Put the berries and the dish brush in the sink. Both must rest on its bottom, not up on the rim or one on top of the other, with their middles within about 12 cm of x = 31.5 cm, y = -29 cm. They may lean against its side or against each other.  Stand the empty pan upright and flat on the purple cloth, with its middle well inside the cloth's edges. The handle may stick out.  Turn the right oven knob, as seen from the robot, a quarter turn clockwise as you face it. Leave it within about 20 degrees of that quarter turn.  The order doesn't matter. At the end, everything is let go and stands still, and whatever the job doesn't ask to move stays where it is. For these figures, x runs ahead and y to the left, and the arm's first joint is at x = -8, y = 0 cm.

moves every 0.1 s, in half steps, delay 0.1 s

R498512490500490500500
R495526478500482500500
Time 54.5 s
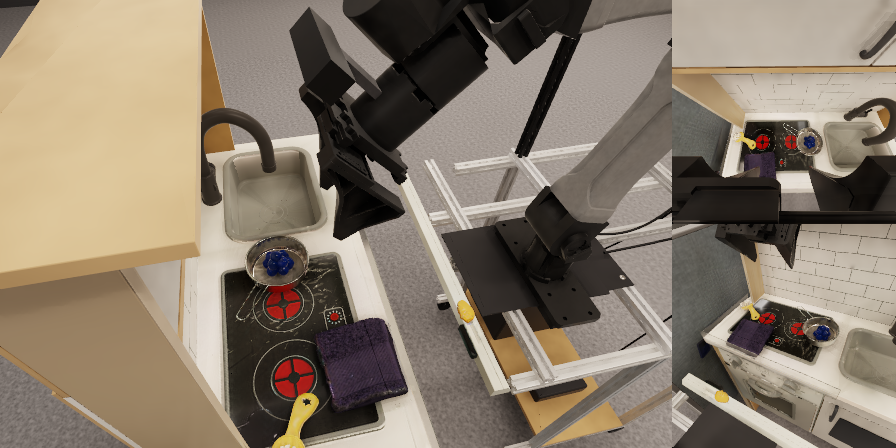C548 R500581330430571487480499598074

R492548462500466500493
R493574450500454497493
R496594439499444494492
R492600431499438494500
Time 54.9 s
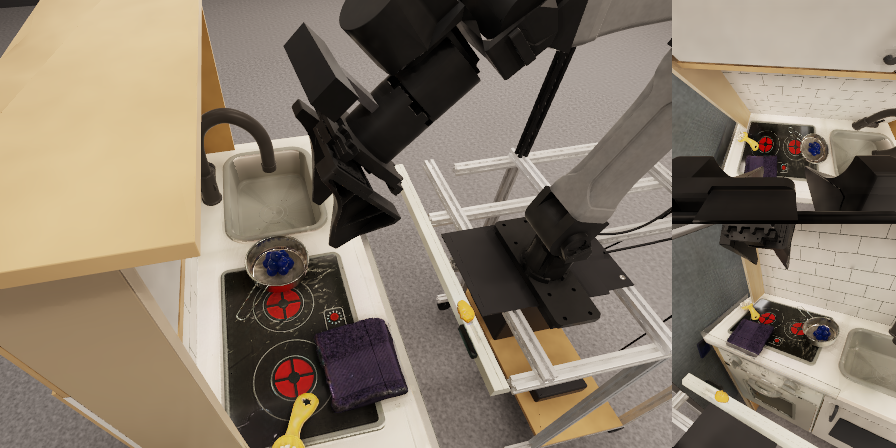C548 R498584327431569478469499595064

R491602427501436496492
R492602425500434497500
R495598425498434499493
R495596425498434499500
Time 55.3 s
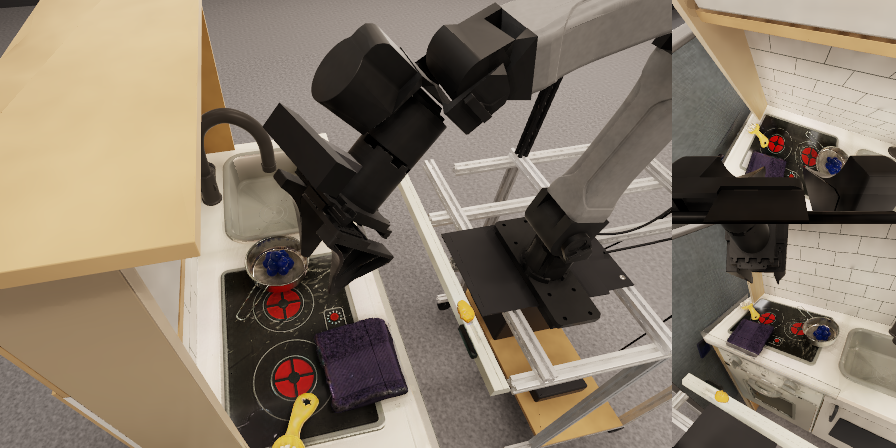C548 R496596318440570460445500583057

R496596427498434499492
R499596426498434499500
R508576447498450499500
R510568451498454499500
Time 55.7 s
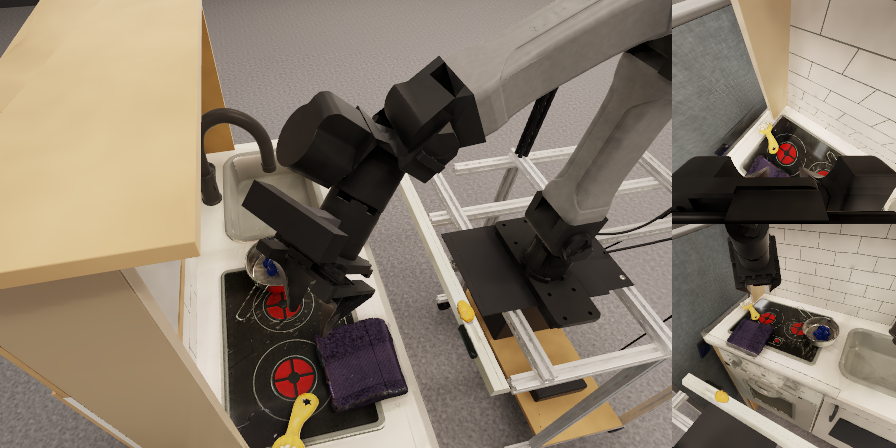C548 R493607309453569445424500565046

R512562455498458499500
R509566455500460497500
R511558462499466494500
R507544467498470499493
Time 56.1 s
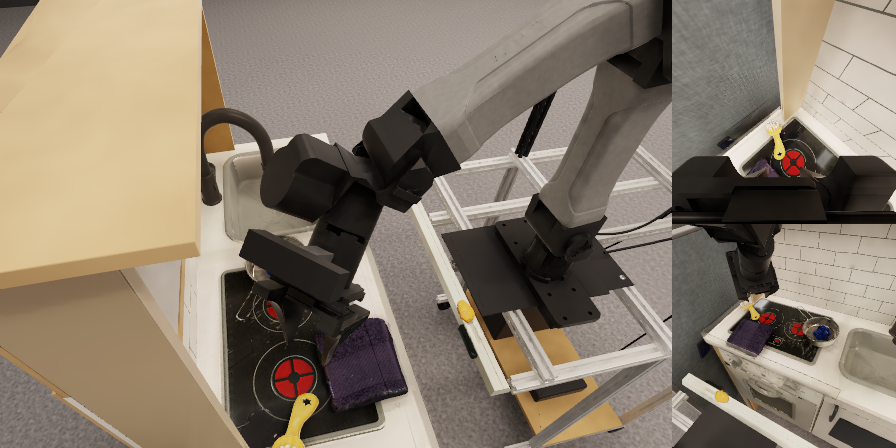C548 R493615304463569438414500551047

R503532469497474500493
R500528469497476500495
R502528470498478499505
R503530474498480499500
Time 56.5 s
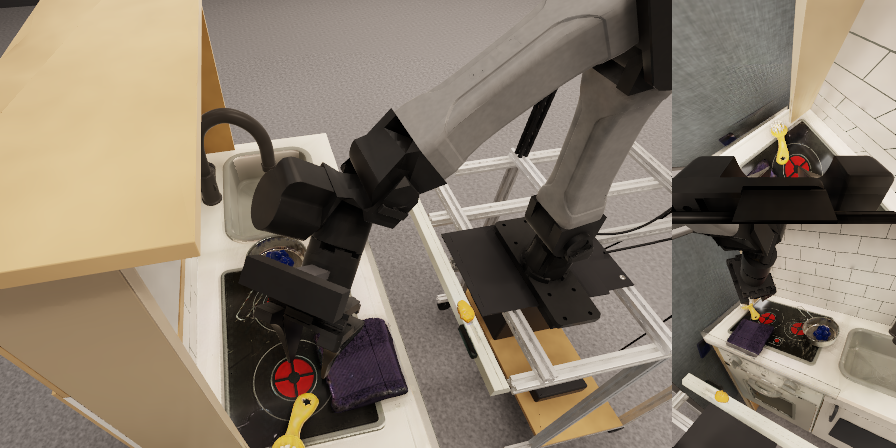C548 R493618301469569434410500543041

R505532475500480497500
R506532477498480496500
R508530478498484496500
R510526482498486496500
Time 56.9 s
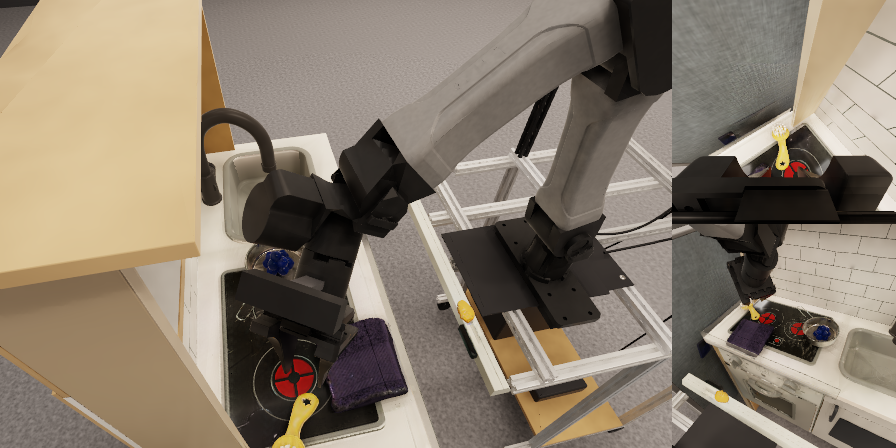C548 R492620299473568432407499537040

R512522486499490494500
R512522486499492494500
R510522488499492494500
R512522489499492494500
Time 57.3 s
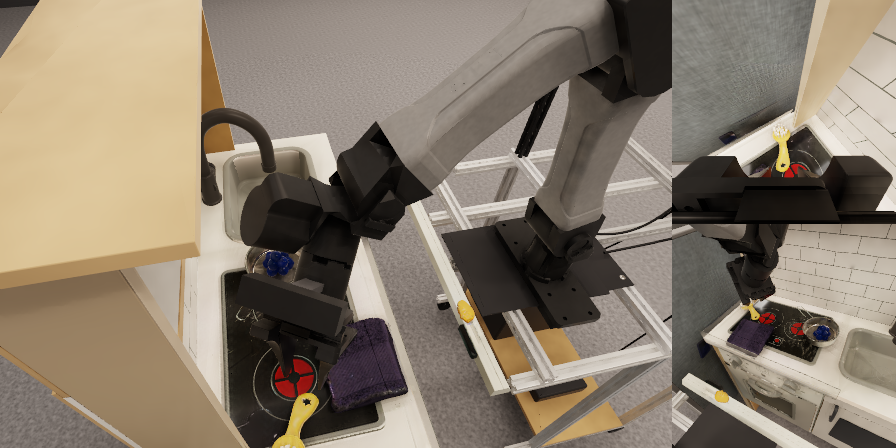C548 R492620299474568431406499535040

R510518491499494494500
R507510495
R503504497
hold
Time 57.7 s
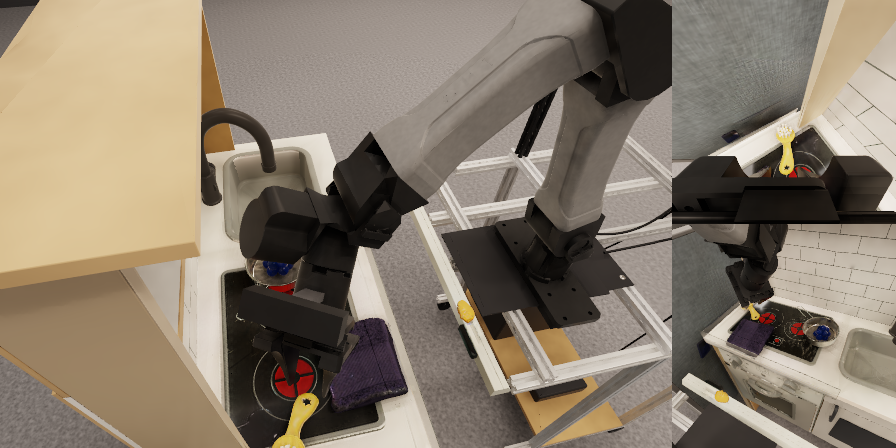C548 R493623297477568430405501532040

hold
hold
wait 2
R497520487500498500500
R492534478500494500500
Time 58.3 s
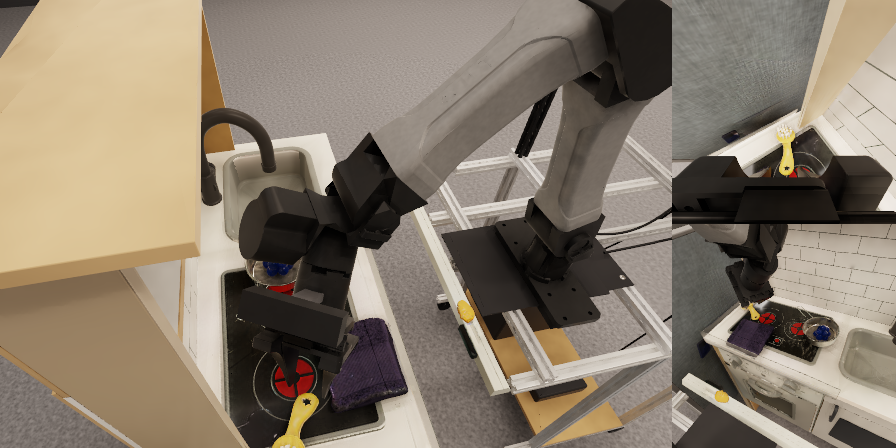C548 R493623297478568430405502532040

R491536477
R488530477
R481518479
R478510482499500507500
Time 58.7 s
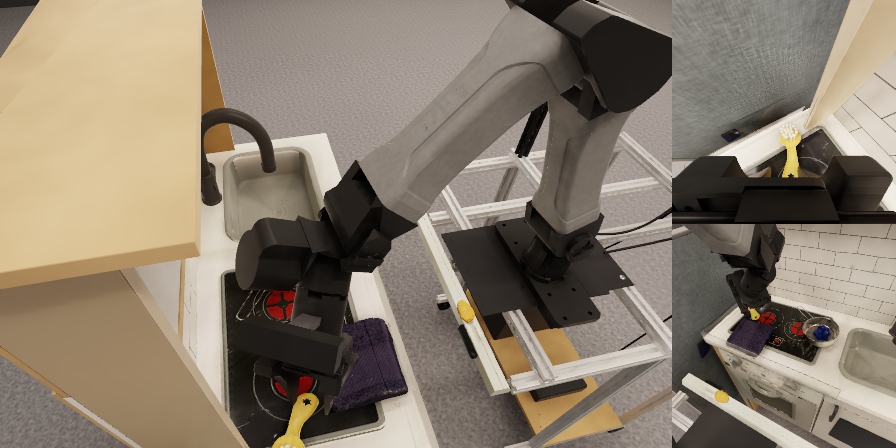C548 R493629294482569430404504529040

R479510485498502506500
R482510487
R482512490
R485508493
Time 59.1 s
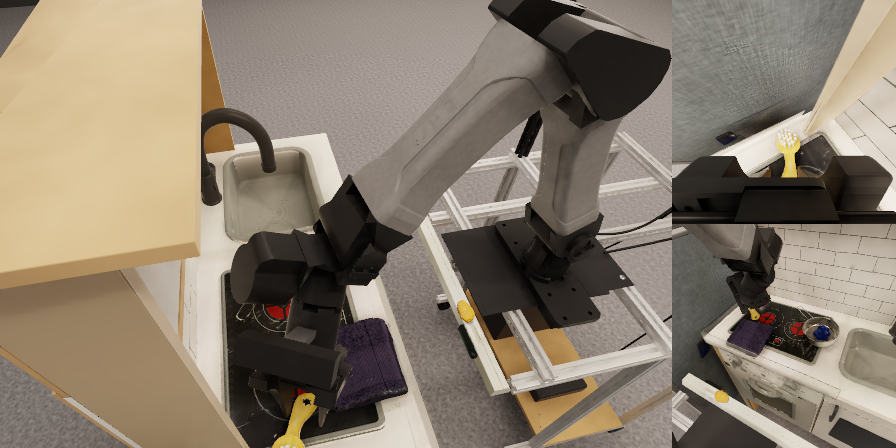C548 R492632292482568429404502527040

R486508491
R484506492
R482508490
R485508493
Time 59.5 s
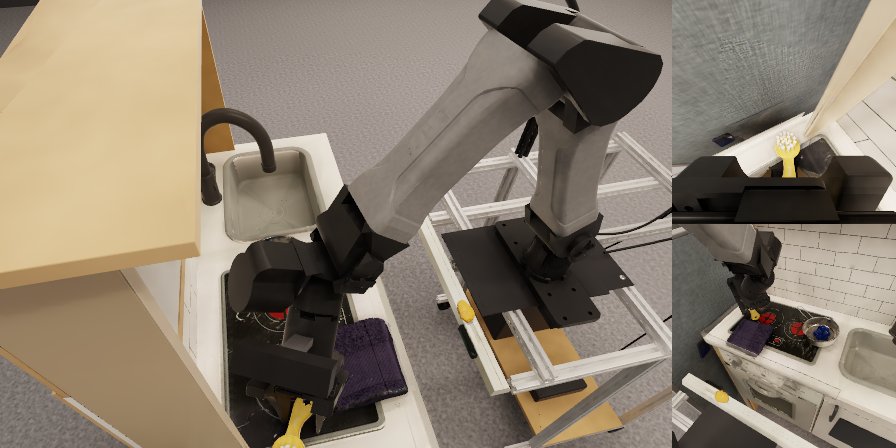C548 R491633290482568429404502527040

R490506497502506501500
R490502499502506501500
R492502501502506501500
R490502502502506501500
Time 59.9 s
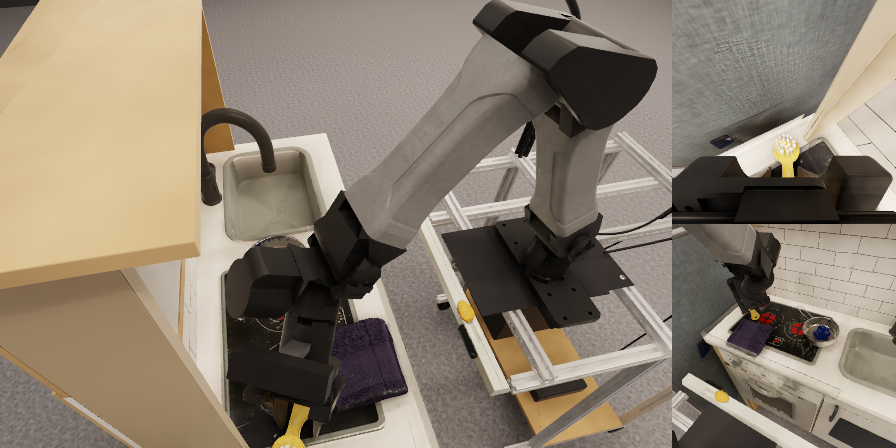C548 R490634289482568429404502527040

R492502504502506501500
R493502505502506501500
R495504503
R497504503
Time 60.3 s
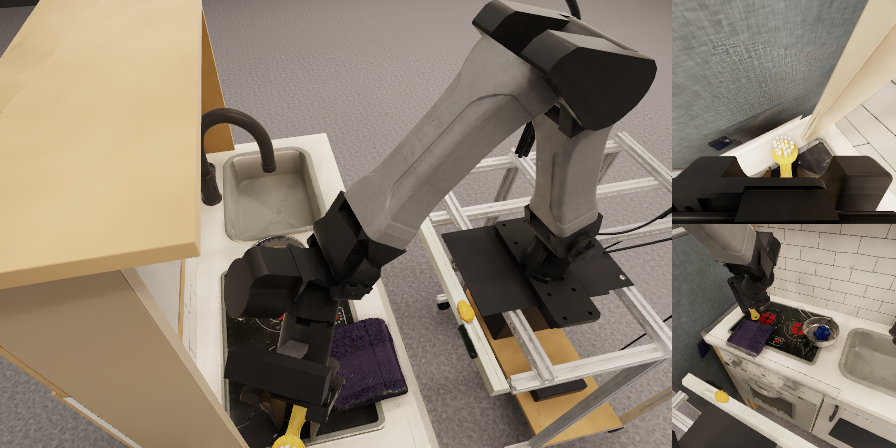C548 R489634289480567429404502528040

R500504503
R503504503
R506504502
R506504502
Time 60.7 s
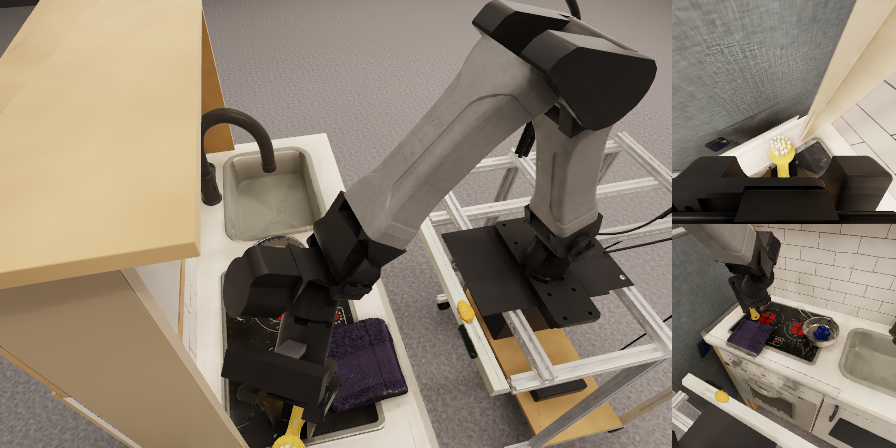C548 R488634289479568429405501530040

R506504502
R506504502
R506504502
R504504501501498498460
R504504501501498498460
R504504501501498498474
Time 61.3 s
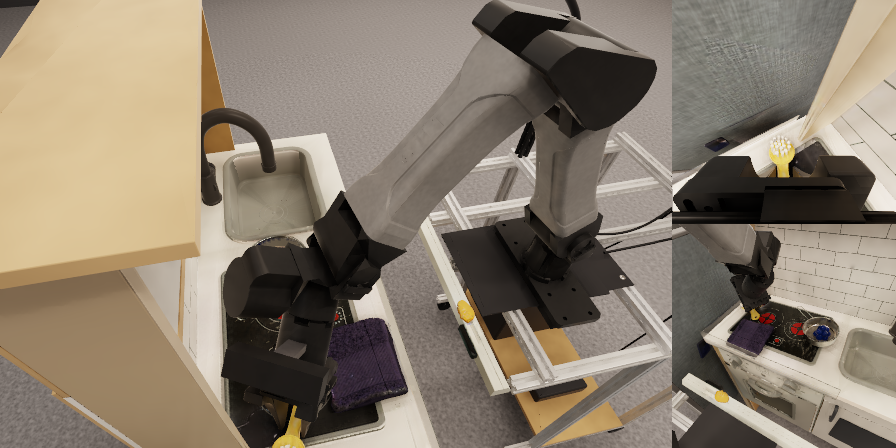C548 R488634289479568430405501530020

R506504502501500498485
R506504502501500498485
R506504502501500498485
R506504502
R504504501
R504504501
R504504501
R504504501
R504504501
R504504501
R503502503
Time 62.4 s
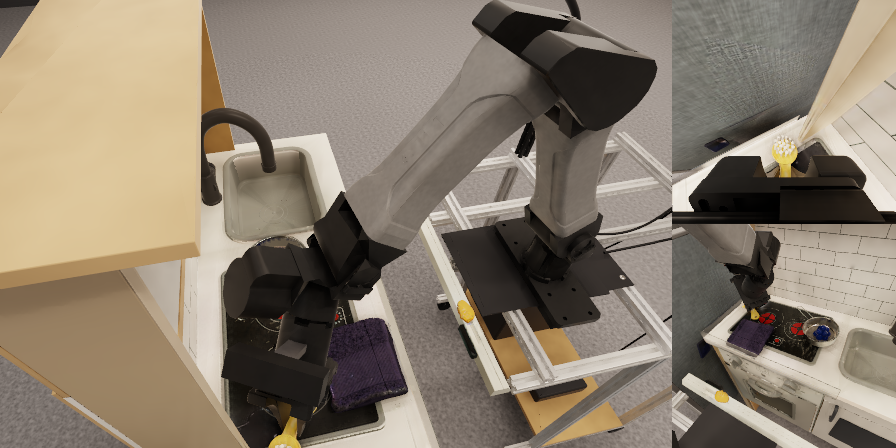C548 R488634289479568429404501530015

R505502504
R505502504
R505502504
R505502504
R503502503
R505484504
R503466503
R510440516501504496490
R513416529498510496490
R515414551496520499490
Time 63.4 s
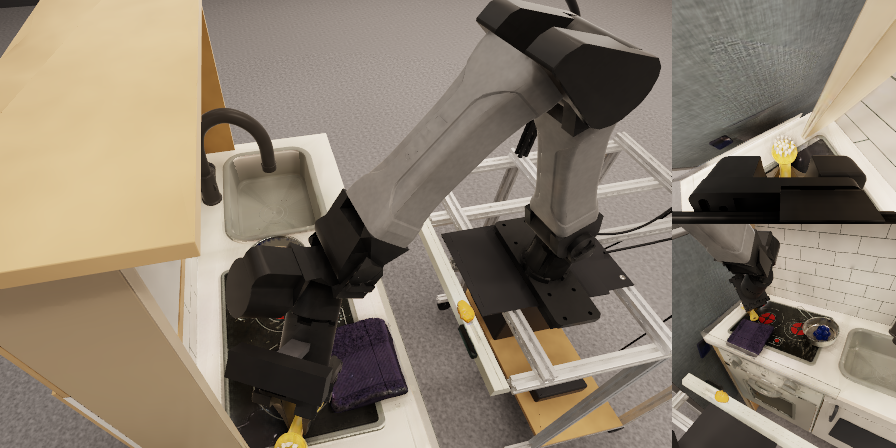C548 R491633290481570431405504530015

R513418566490530502490
R511438577489534501490
R509450583490538499490
R507452579490538499490
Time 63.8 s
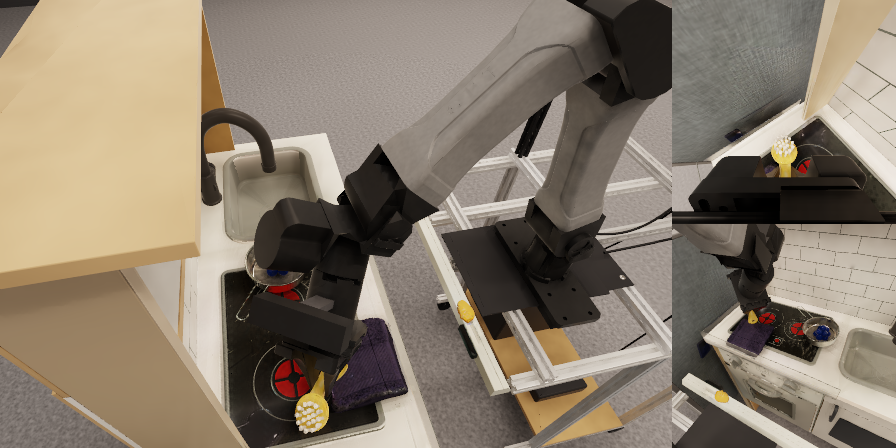C548 R497627300476570433409508541015

R505448575489536501490
R503444575488538505490
R503446578488538505490
R505450575489536504490
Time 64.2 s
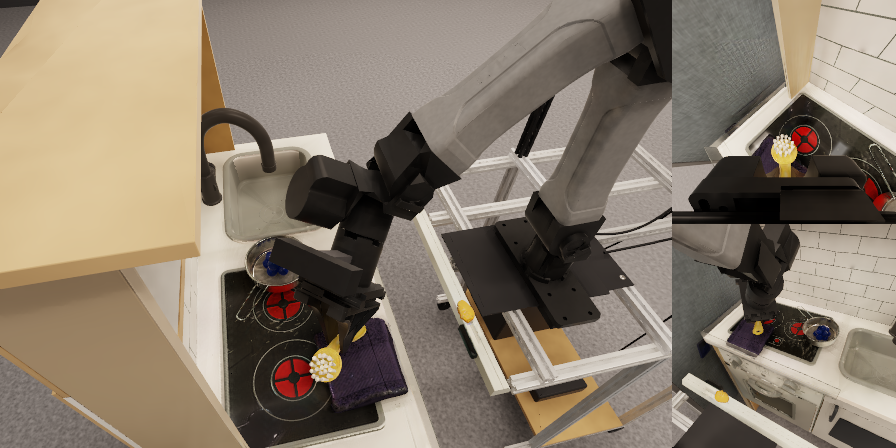C548 R503625313467570437419513557015

R503452578489536504490
R500452581489536504490
R503456578487534503490
R500456578487534503490
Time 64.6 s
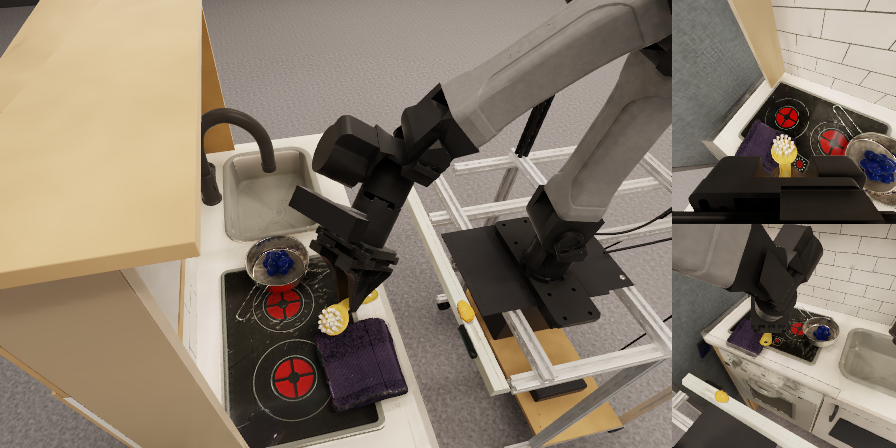C548 R506623327457571444432516572015

R500456575487532503490
R499458570487528503490
R495458571487530503490
R490456575486530504490
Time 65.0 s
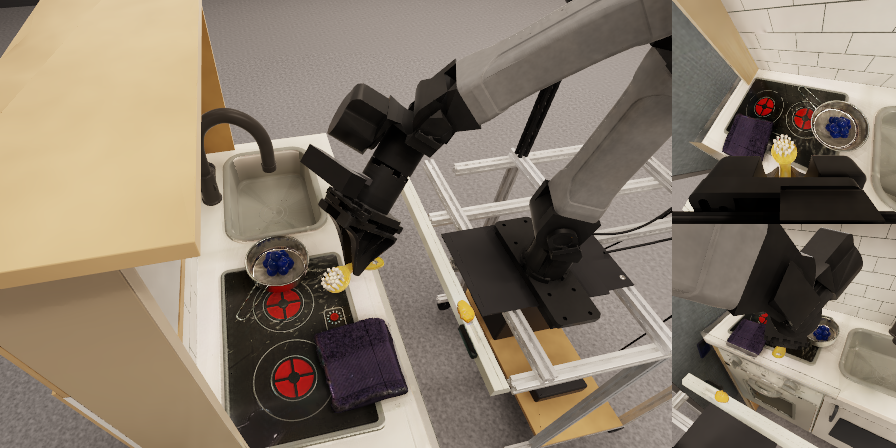C548 R508622340450572452448520583015

R485452574488528505490
R474448578488530508490
R463446581490530509490
R456448583490528509490
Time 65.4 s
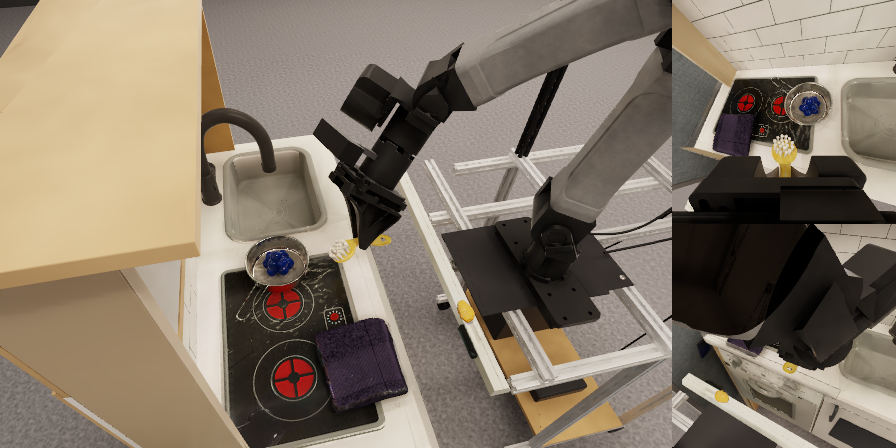C548 R510621353446573459465525590015

R455454588489530507490
R455456588489530507490
R455456588491530508490
R454456592492532506490
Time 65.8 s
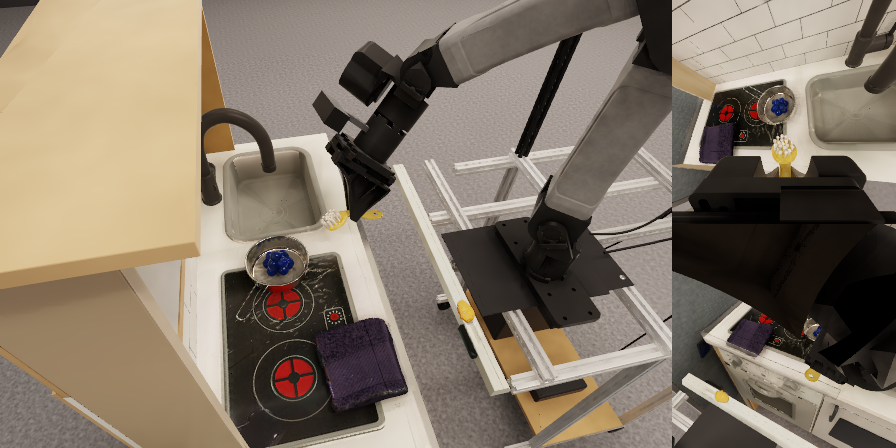C548 R508620366442574466482529594015

R455456595492534506490
R455456598495534506490
R458458603496536505490
R460460607497536503490
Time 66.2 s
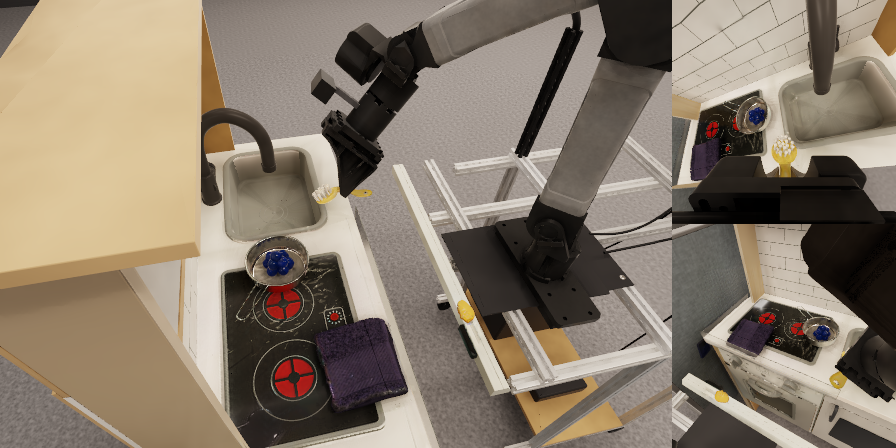C548 R504619378439574472498533594015

R463464607497536503490
R463466610499538502490
R466466610499538502490
R466464610499538502490
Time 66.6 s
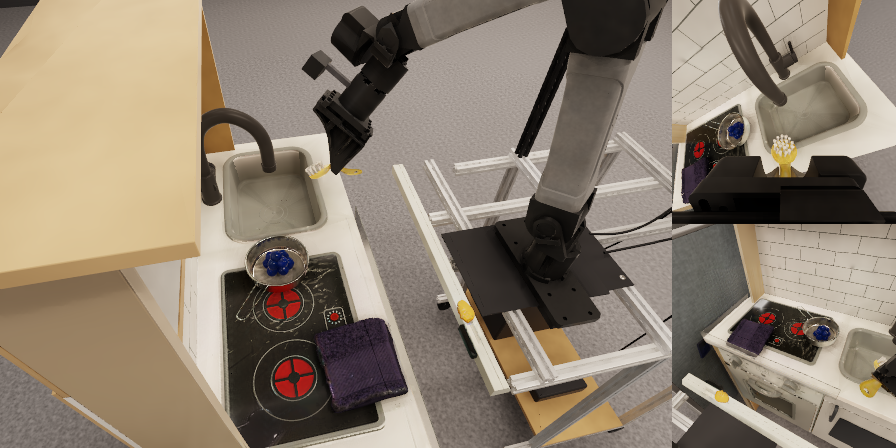C548 R501618392438576481515535592015

R463466613497542500490
R461470613498544499490
R463472594498538499490
R456482583498544499490
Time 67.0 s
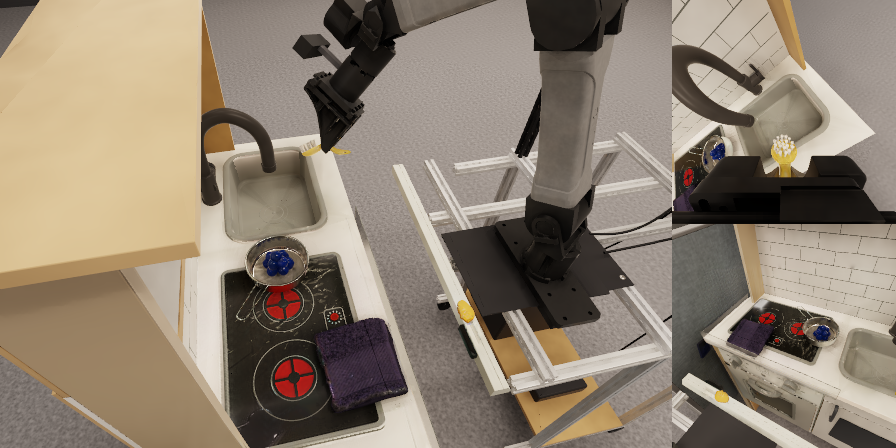C548 R497618405439578490533536587015

R448490579497548497490
R429502566495554496490
R414510556497558497490
R403514529500554500490
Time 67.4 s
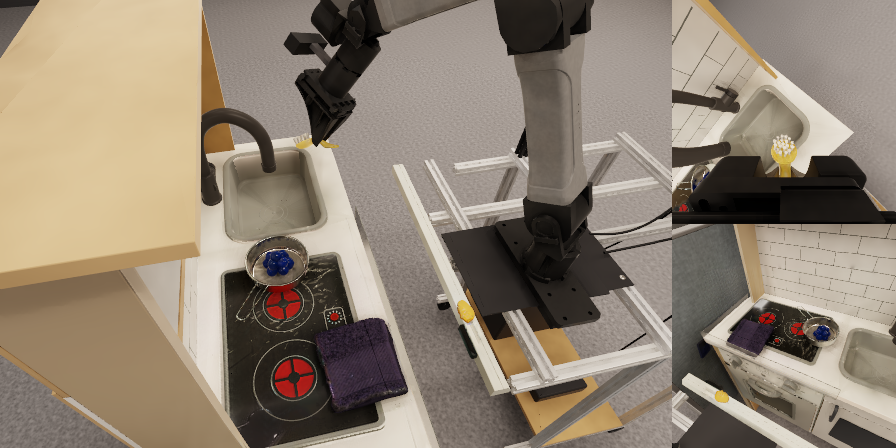C548 R493622413445583500554536576015

R392512514505550504490
R393504515506546508490
R392500520509546510490
R391500524509548510490
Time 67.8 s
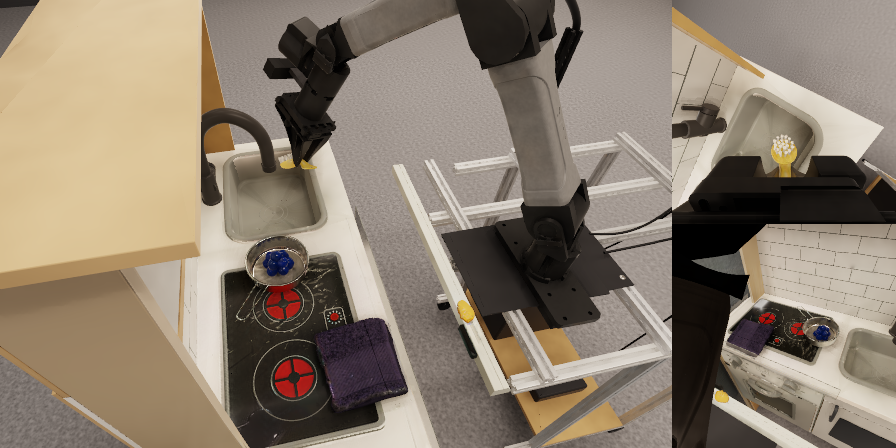C548 R483631408454589506571532563015

R393502523510546513490
R400512521508540515490
R414518519508532515490
R426510527507526516490
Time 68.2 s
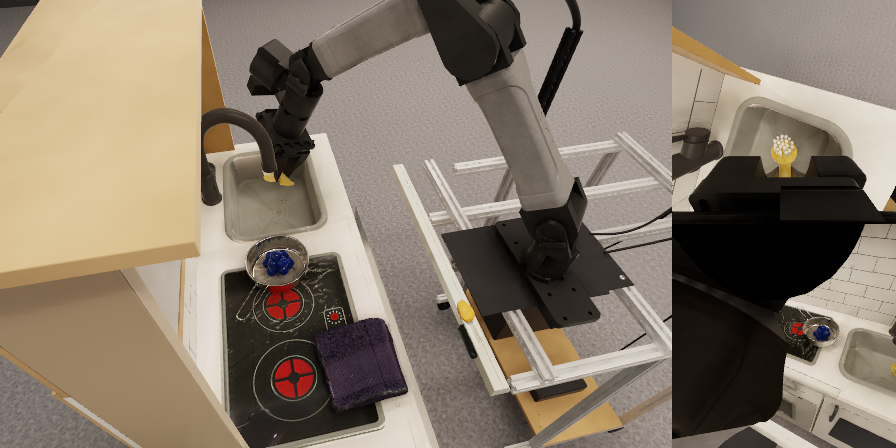C548 R474638405461591515582528550015

R436506533509518518490
R440498531509512520490
R441496527509506523490
R443494525509504523490
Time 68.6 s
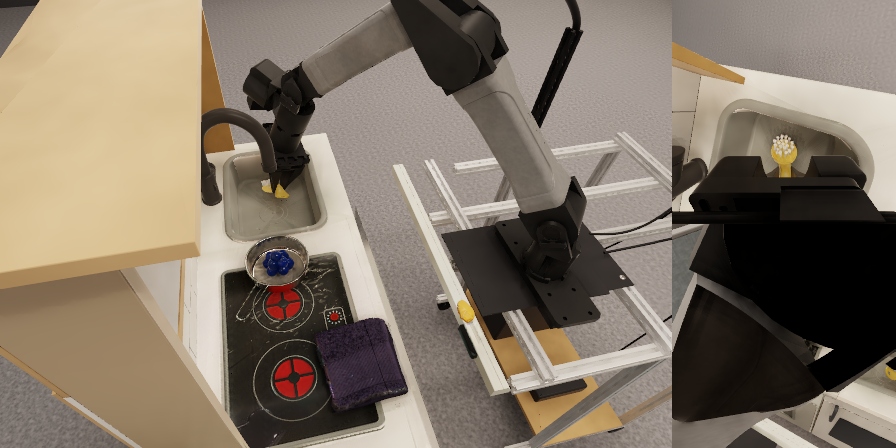C548 R472645405464592518587526543015

R448494525508504522490
R456500521506504518490
R462504518506502515490
R464506515506502515490
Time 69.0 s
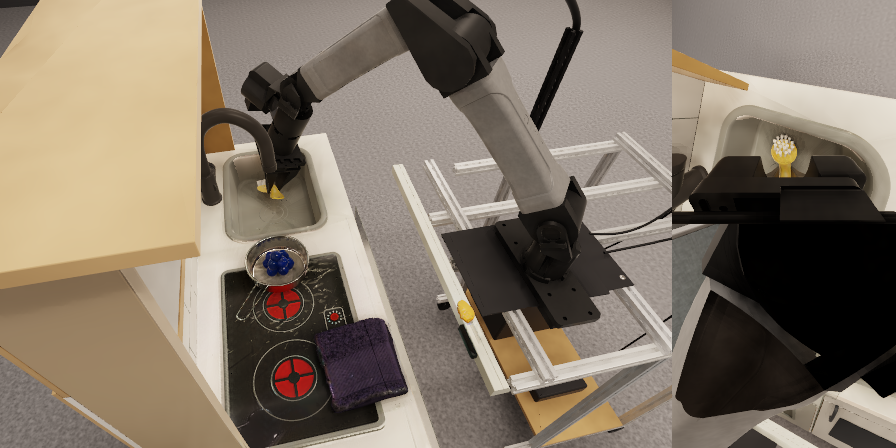C548 R469646407461590520586528543015

R466510513504502514490
R469508513504502514490
R471508513504502511490
R474504512502502510490
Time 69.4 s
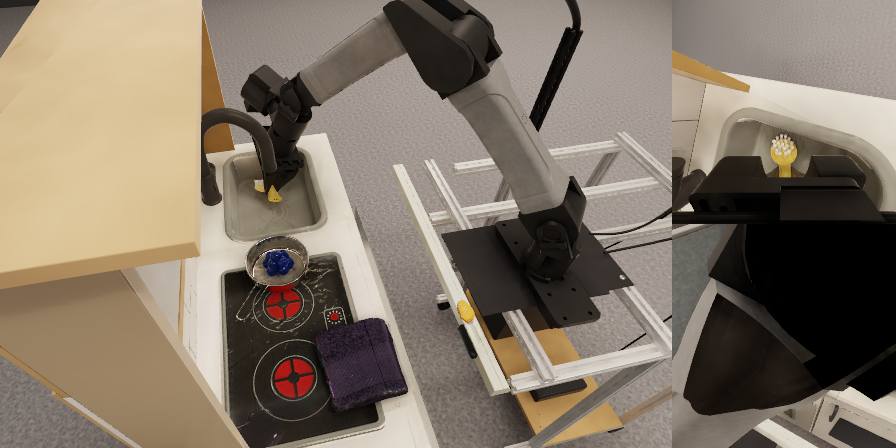C548 R468647407459589521585529543015

R475502511502502510490
R475502511502502510490
R475502511502502510490
R478500511501502508490
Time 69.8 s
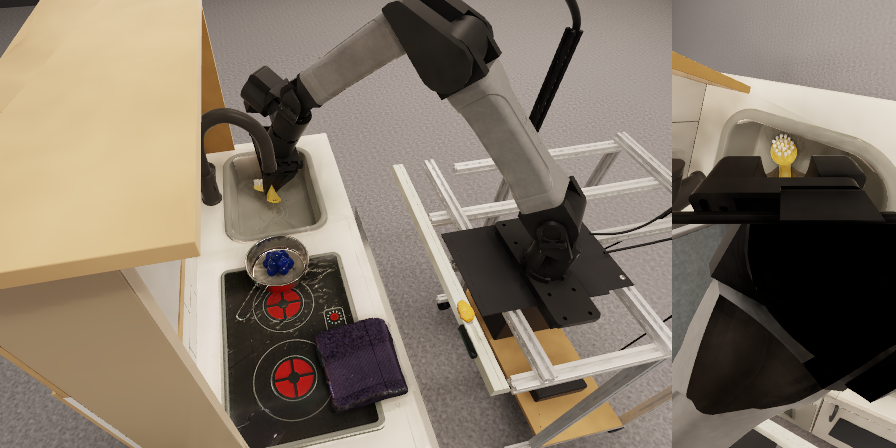C548 R467648407458588521585530543015

R484498507501500506514
R488496505501500506511
R489494504500500503511
R489484504
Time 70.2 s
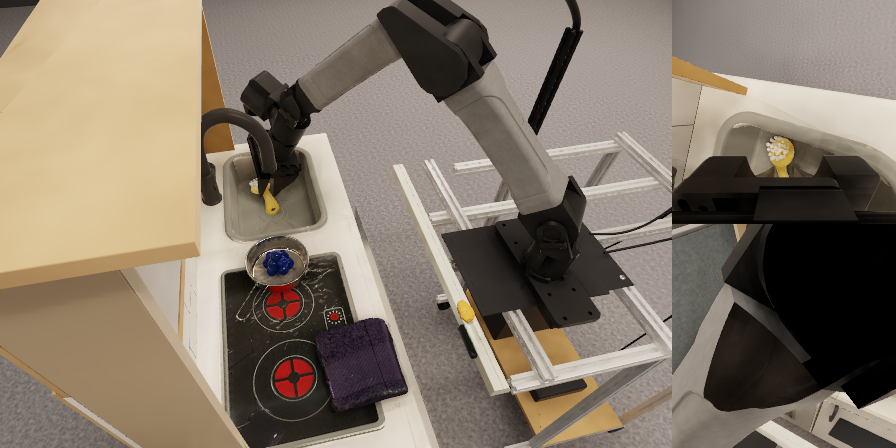C548 R467650408458588522585530542027

R486478507502500507500
R488478505502498507500
R488478505503498505500
R489478507
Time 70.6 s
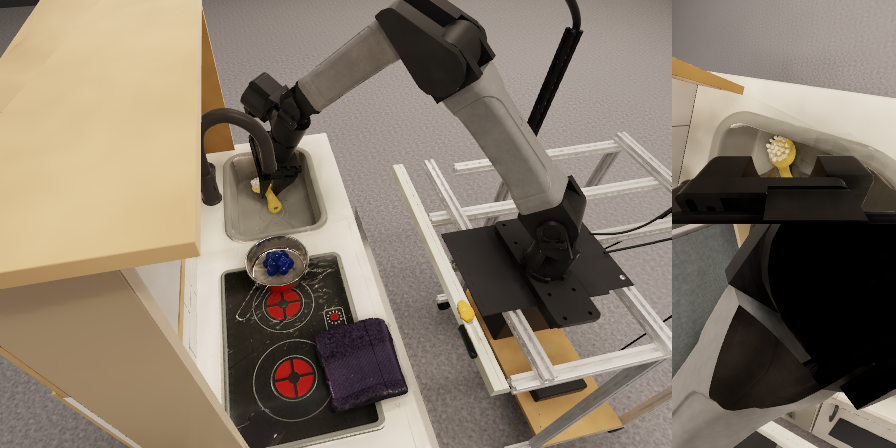C548 R467651408458588522586530542024

R491480505
R495486503
R497488500
R497488500
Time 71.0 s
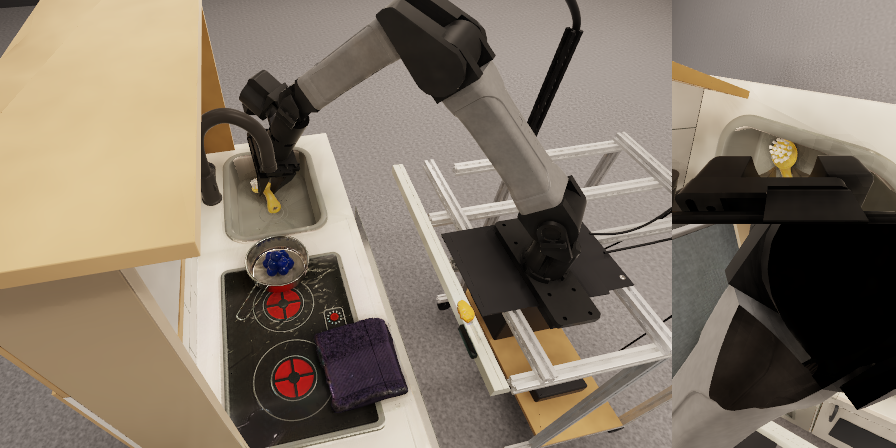C548 R466650408457588522585531542024

R497488500
R497490500
R499490502
R499490502
R499490502
R497490500
R499490502
R499492502
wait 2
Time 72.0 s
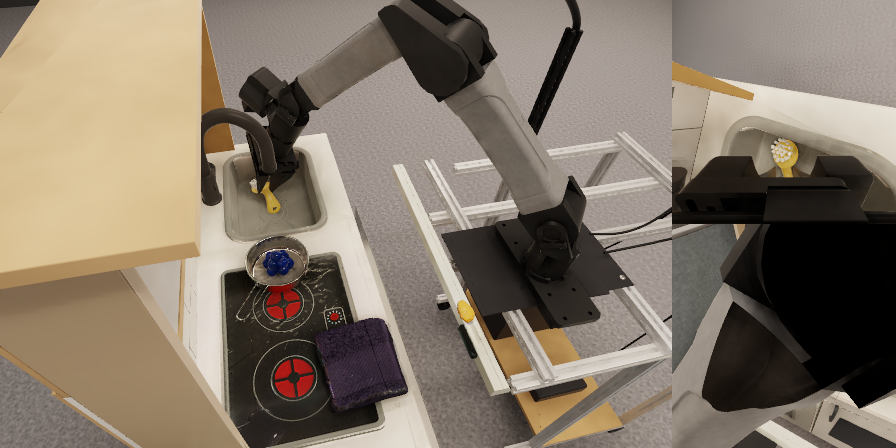C548 R465648409456587523585532543024

hold
R501504498
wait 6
R501486498
R503470500
R507440504
R514412509
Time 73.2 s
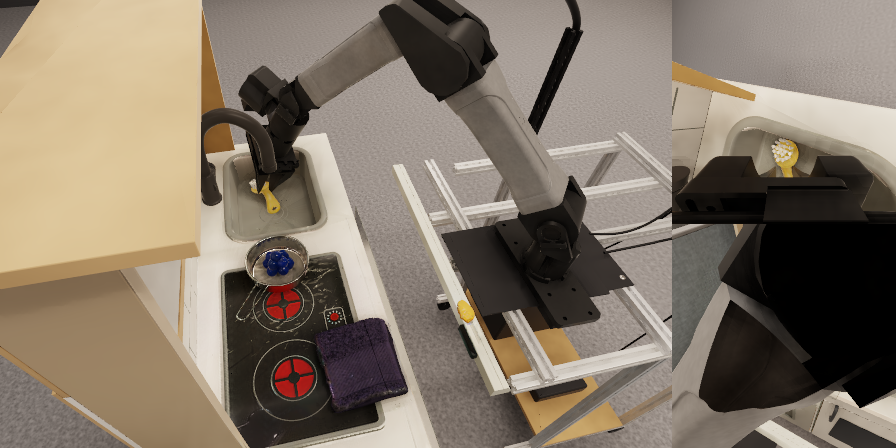C548 R465647409456587523585532543024

R539400522501490498500
R566404534504480495500
R591434534503472490507
R611466538504468485506
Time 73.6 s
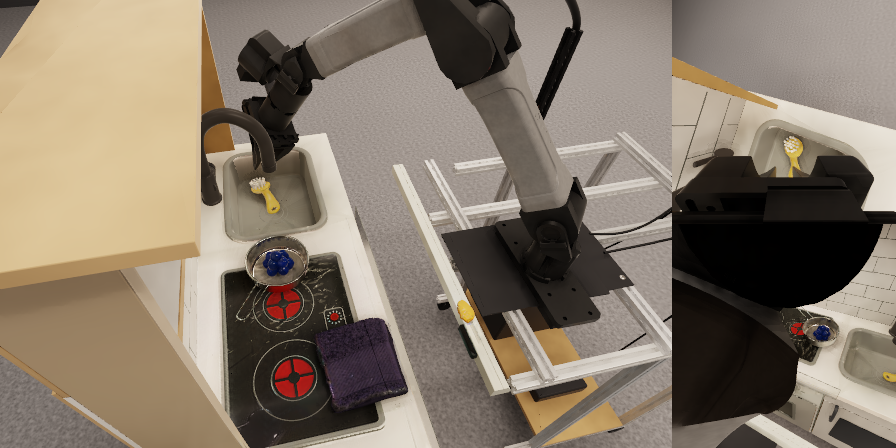C548 R466631411451584524580533550026

R619494526503466481500
R619514485501460477500
R612516453501454477500
R591514443500460482500
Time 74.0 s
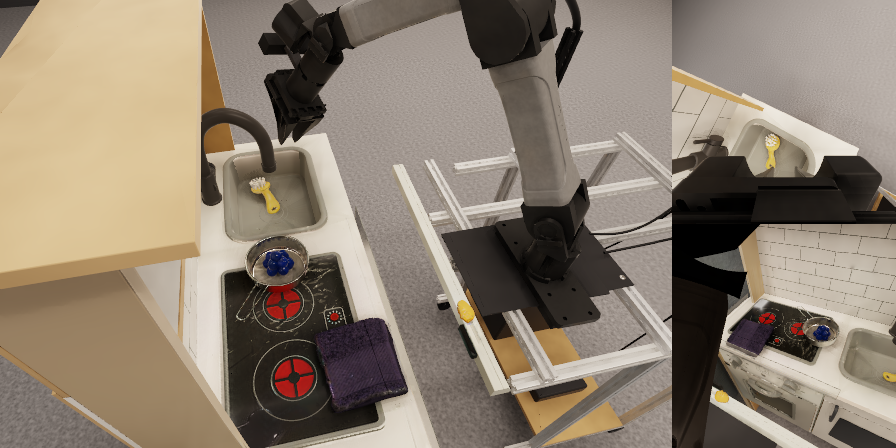C548 R480624418450584523573527563031

R573508431502462486506
R561508423502466488506
R560512409502466488505
R539512425502472491500
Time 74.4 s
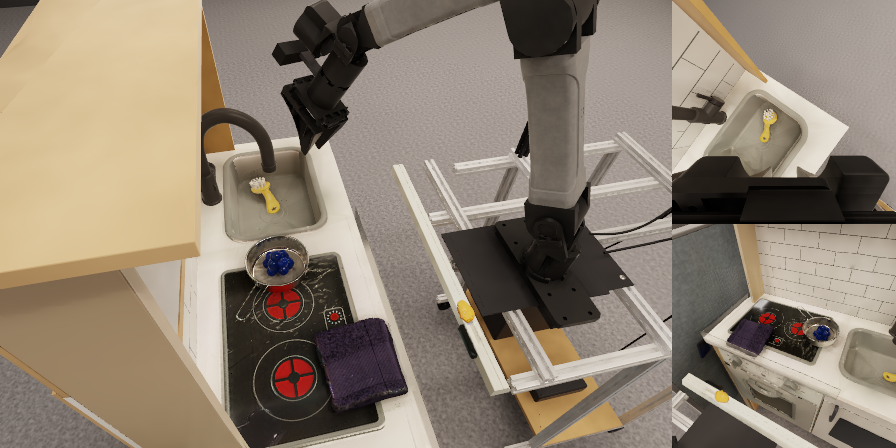C548 R491623409451586517562521575037

R527510424504472493500
R526510422505472494500
R531512409506470492500
R526512431505476494500
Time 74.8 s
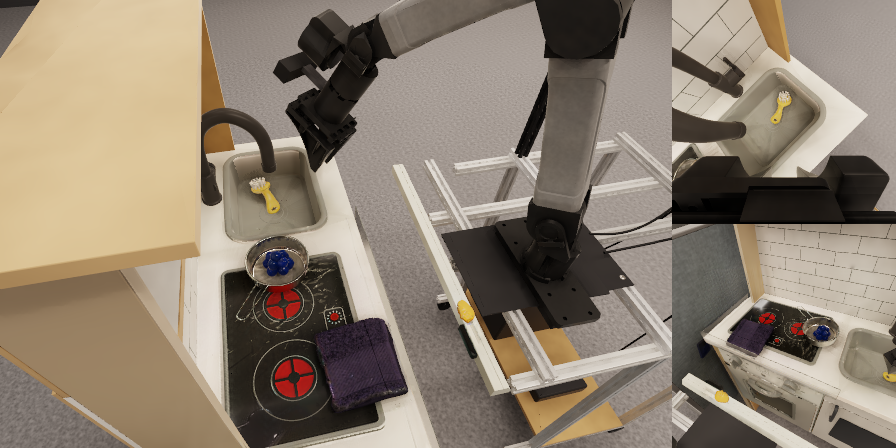C548 R495623397451586512551517584037

R513510435507476495506
R507510435508476494506
R507512417510472491500
R510512435508478491500
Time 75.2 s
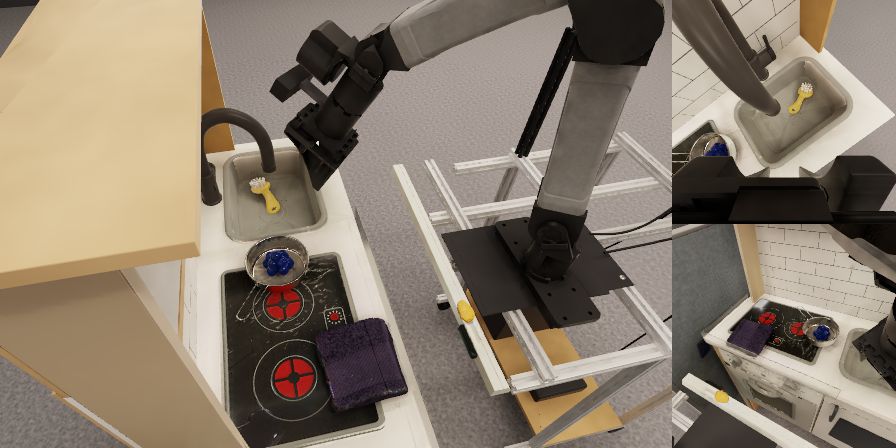C548 R495621384449586506537515592043

R505512441509480489500
R501514446510482488500
R495516434513480487500
R499514442510482488500
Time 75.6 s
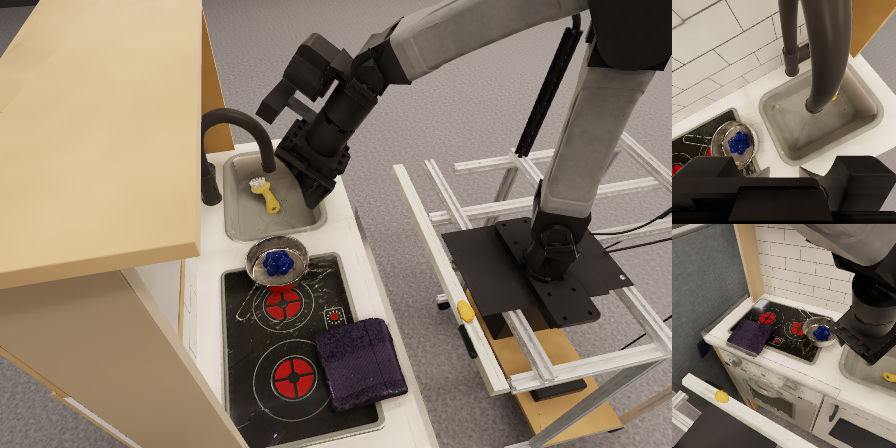C548 R492620373449586503524511596043

R495512446510484488505
R493510458510486488505
R489508460512486486500
R488512459512486486500
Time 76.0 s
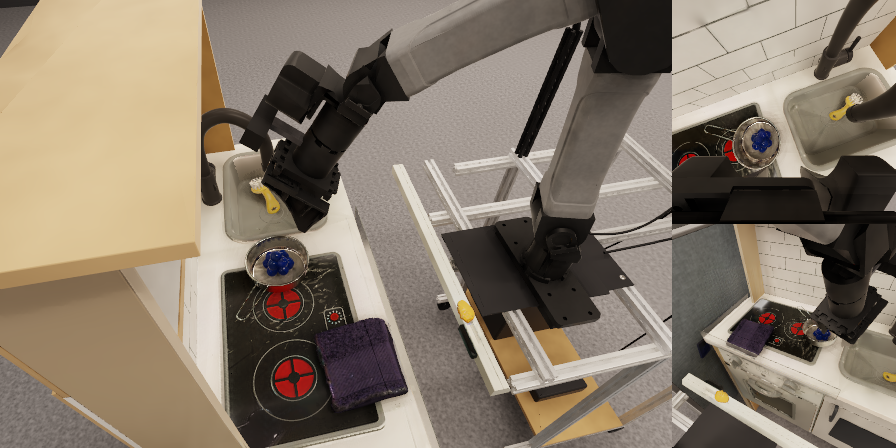C548 R489619362449586500512507599048

R499522473508492484500
R510534482507494480500
R515538489508496478500
R512534489507496480500
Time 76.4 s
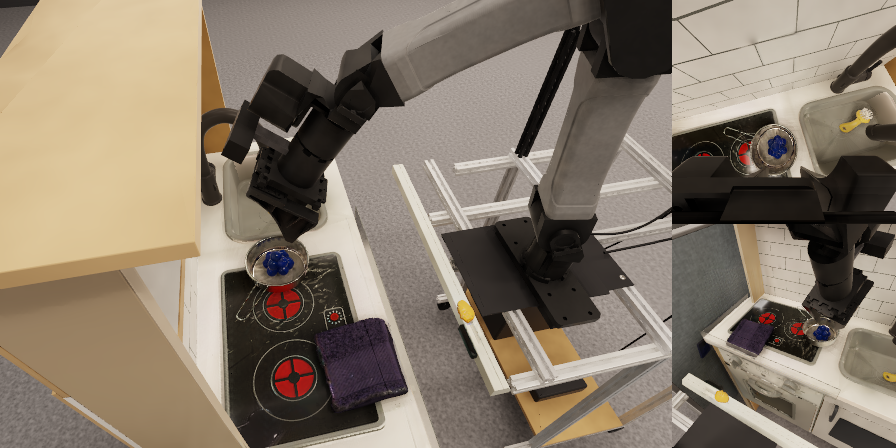C548 R485617355447585498504505600048

R512532489508496481500
R512530492507498482500
R511532493507498482500
R511532493505498481500
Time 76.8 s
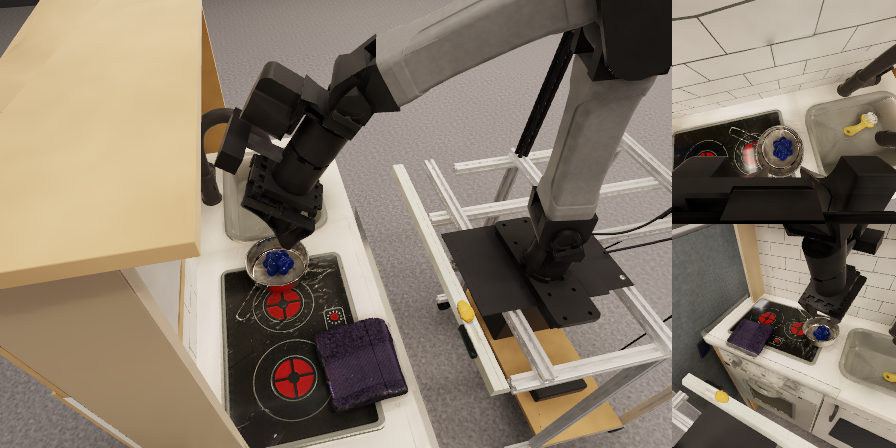C548 R483617352448585498501503600048

R512534495505498481500
R516534500505500481500
R520534504505500481500
R519534508505502481500
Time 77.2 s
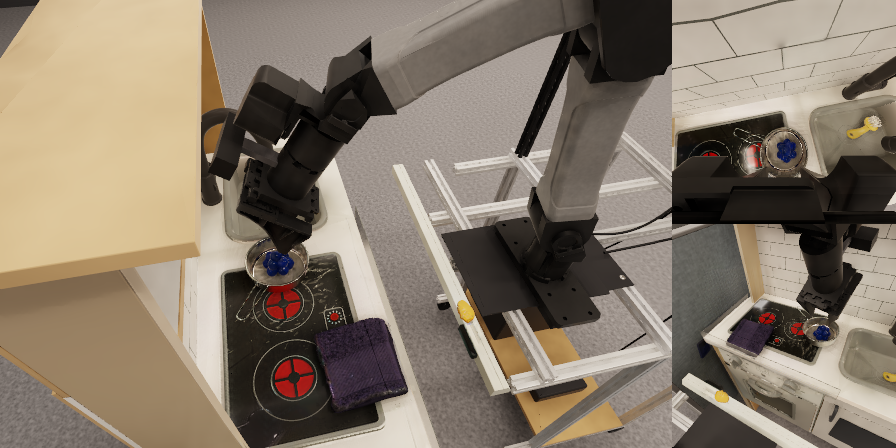C548 R482617350448585497498502600048

R519534508505502481500
R518534507504502483500
R518534507504502483500
R518530507504502485500
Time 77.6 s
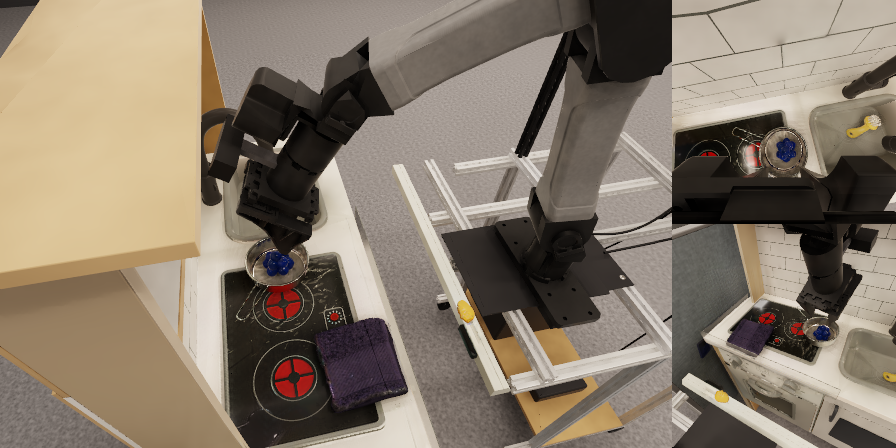C548 R483618350450587498499502600048

R515518504503502490500
R506504502
hold
R497498500
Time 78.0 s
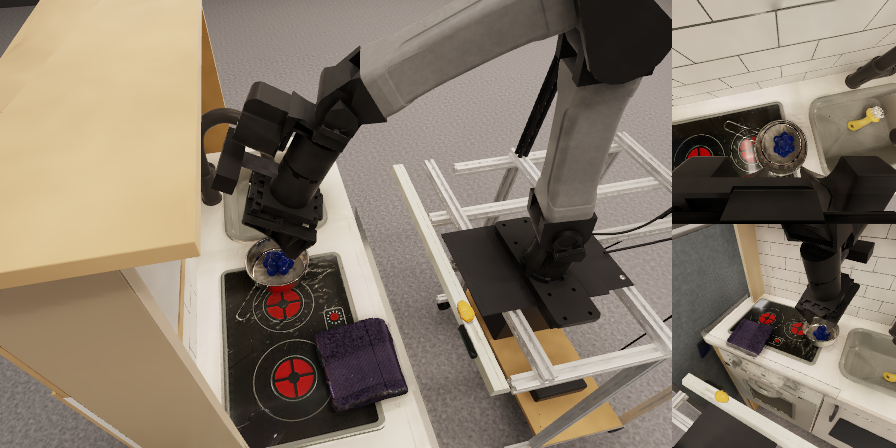C548 R485621351456590500500500600048

R496498499
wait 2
R487518500
R480532499
R476542498
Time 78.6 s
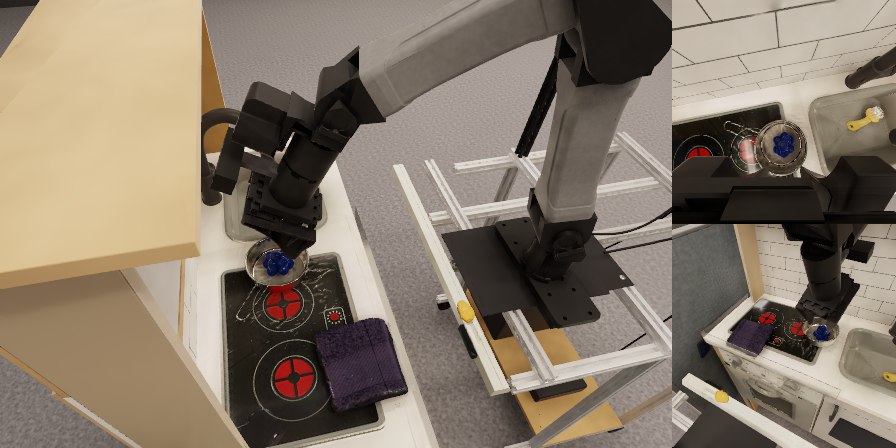C548 R485622351456590500500500600048

R470536498
R467524499499502510500
R466516500499502510500
R469514500499502510500
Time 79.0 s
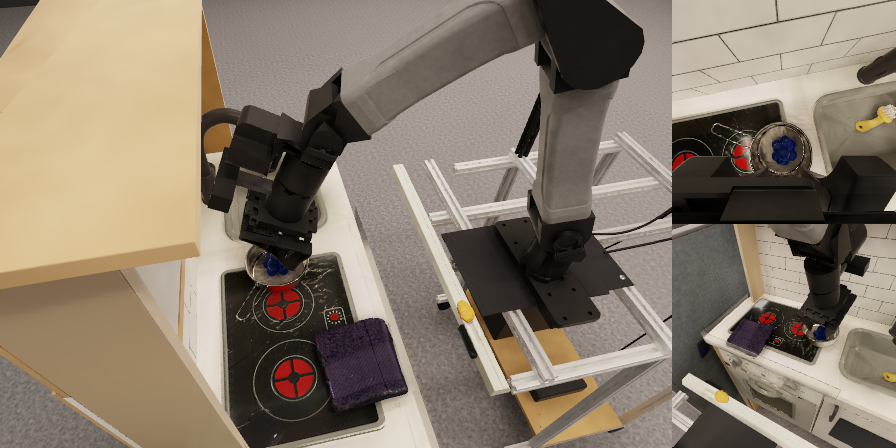C548 R484628351459591500499500600048

R469514500499502510500
R469512500499502510500
R469510500499502510500
R472508500499502510500
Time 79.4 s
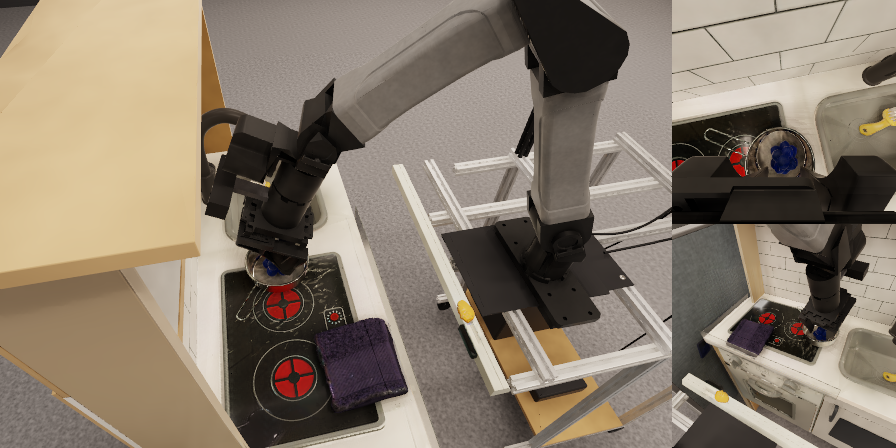C548 R482632351459591500499500600048

R474502499499502510500
R476498501499502510500
R477496499499502510500
R479496501499502510500
